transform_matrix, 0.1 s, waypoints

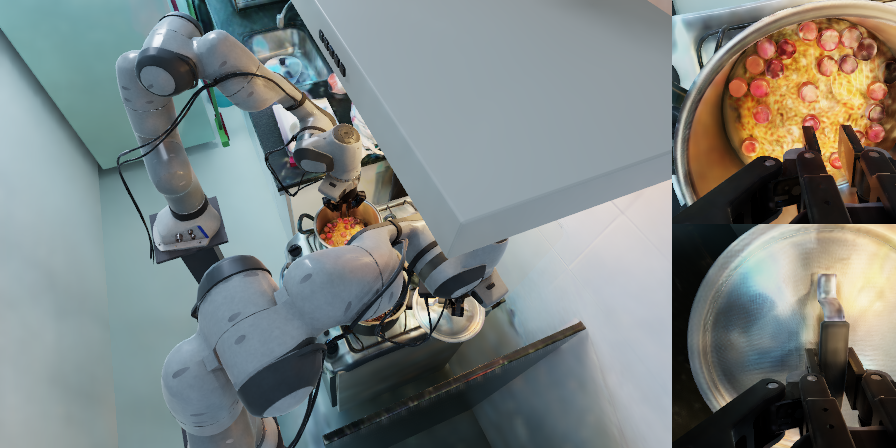R 572 -267 254, 0 0 -100, 52 86 0, 17. L 449 148 158, 0 1 -100, 98 -18 -1, 18. Camera 172 -550 1223, 19 52 -83, 94 -35 -1
right matrix: -0.855 0.519 0.003 0.572 0.519 0.855 -0.001 -0.267 -0.003 0.001 -1.000 0.254; gripper: 0.017
left matrix: 0.175 0.985 -0.005 0.449 0.984 -0.175 0.008 0.148 0.007 -0.006 -1.000 0.158; gripper: 0.018

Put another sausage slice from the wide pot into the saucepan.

right matrix: -0.855 0.519 0.003 0.572 0.519 0.855 -0.002 -0.266 -0.004 0.000 -1.000 0.254; gripper: 0.000
left matrix: 0.168 0.986 -0.006 0.449 0.986 -0.168 0.006 0.149 0.005 -0.007 -1.000 0.150; gripper: 0.026
